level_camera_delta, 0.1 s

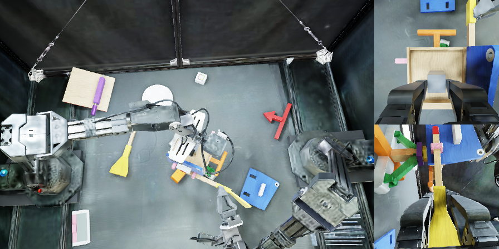R 93 839 73, -32 -1 95, 2 -100 -1, 20. L 10 795 197, 24 96 -11, -43 0 -90, 28. Camera 981, -1 95 32, 100 1 0

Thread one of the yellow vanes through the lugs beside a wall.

R491500503500501501480 L500500500500500500472
